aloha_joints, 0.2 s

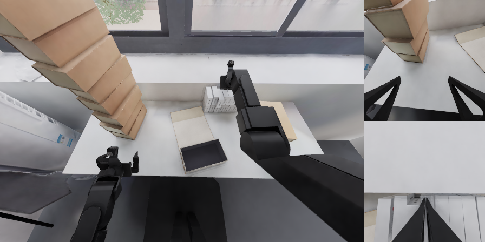R joints -37 5 4 -57 -6 0 61, 738 -228 165, 54 0 -84, 0 -100 0, 2. L joints -38 -8 6 119 1 1 -25, 342 274 148, 82 10 -56, 2 -99 -16, 99. Torso joints 12. Base. Camera 216 23 650, 50 0 -86, 0 -100 0
[-0.670, -0.138, 0.097, 2.072, 0.017, 0.026, -0.445, 0.99, -0.647, 0.083, 0.063, -0.995, -0.105, -0.005, 1.070, 0.02, 0.012, 0.000, 0.000, 0.000]

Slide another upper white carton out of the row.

[-0.670, -0.138, 0.097, 2.072, 0.017, 0.026, -0.445, 0.99, -0.634, 0.088, 0.060, -0.985, -0.109, -0.002, 1.053, 0.02, 0.012, 0.000, 0.000, 0.000]
